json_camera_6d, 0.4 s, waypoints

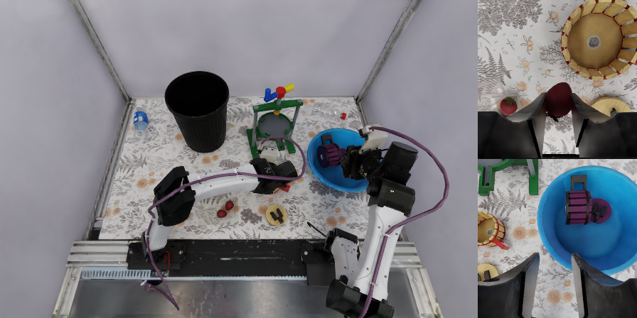R 339 6 792, -14 -46 87, 99 -15 8, 39. L 69 95 939, -4 -7 100, 99 12 5, 27. Camera 961, -1 -51 -86
{"right": {"position": [0.339, 0.006, 0.792], "rotation": [-0.090, -0.873, -0.479, 0.986, -0.146, 0.081], "gripper": 0.039}, "left": {"position": [0.069, 0.095, 0.939], "rotation": [0.128, -0.989, -0.067, 0.991, 0.125, 0.050], "gripper": 0.027}}

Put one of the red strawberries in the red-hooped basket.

{"right": {"position": [0.339, 0.006, 0.793], "rotation": [-0.092, -0.873, -0.479, 0.986, -0.147, 0.079], "gripper": 0.040}, "left": {"position": [0.099, 0.072, 0.955], "rotation": [0.108, -0.987, -0.122, 0.994, 0.109, 0.003], "gripper": 0.023}}
